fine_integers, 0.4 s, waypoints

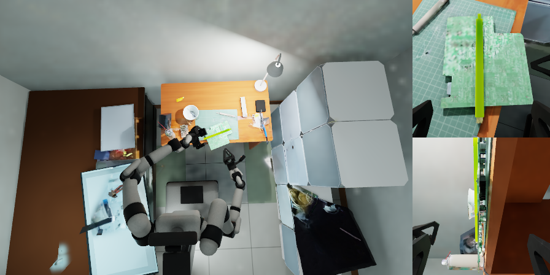R 399 -267 13, 94 34 0, 0 -1 -100, 89. L 483 -127 122, 22 -70 -68, -95 -31 0, 89. Camera 212 -131 1465, 19 -1 -98, -4 -100 0
39915,-26704,1262,-13568,9470,-9548,8873,48302,-12698,12150,20365,-14735,8839,8920

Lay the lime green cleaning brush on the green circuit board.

done
